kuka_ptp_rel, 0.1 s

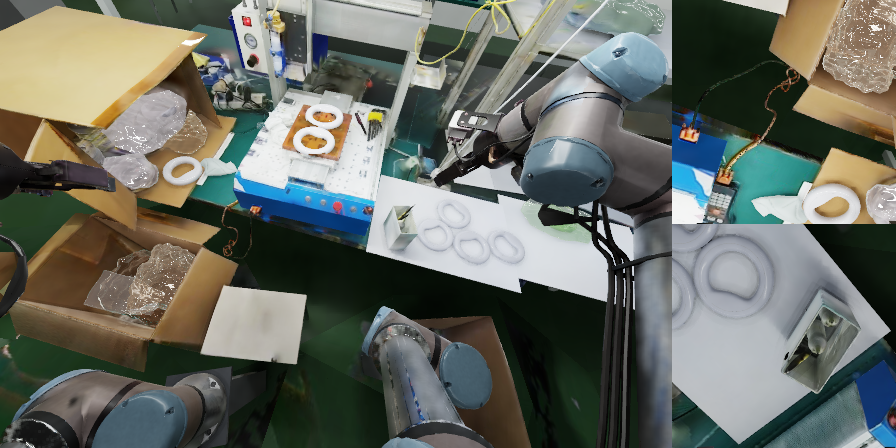R joints 55 -116 111 -98 -76 -59, 409 -355 358, 33 6 -94, -42 91 -9, 87. L joints 71 -127 112 -102 -82 -16, 368 358 424, 49 -2 -87, 1 100 -2, 88. Camera 73 -1 760, 48 -13 -87, -13 -99 8

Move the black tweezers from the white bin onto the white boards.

R: PTP_REL {A1 2.66, A2 2.93, A3 -0.02, A4 -1.14, A5 -1.92, A6 -5.51}
